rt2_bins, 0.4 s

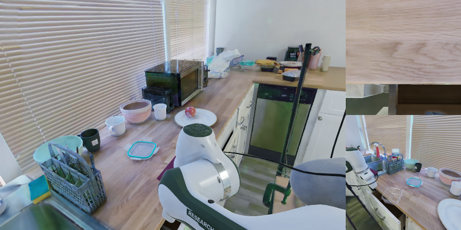R 394 112 244, 18 -1 -98, -3 -100 0, 0. Camera 193 469 813, 44 -77 -46, -88 -47 -5

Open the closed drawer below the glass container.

0 118 128 99 128 142 128 255
